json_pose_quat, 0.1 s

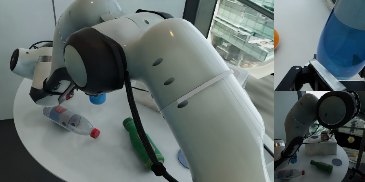R 689 219 67, 38 -70 -60, -88 -48 1, 65. Camera -123 217 702, 77 -14 -62, -12 -99 8
{"arm": {"position": [0.689, 0.219, 0.067], "rotation": [0.231, 0.770, -0.457, 0.381], "gripper": 0.065}}

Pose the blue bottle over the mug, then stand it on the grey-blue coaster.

{"arm": {"gripper": 0.025}}
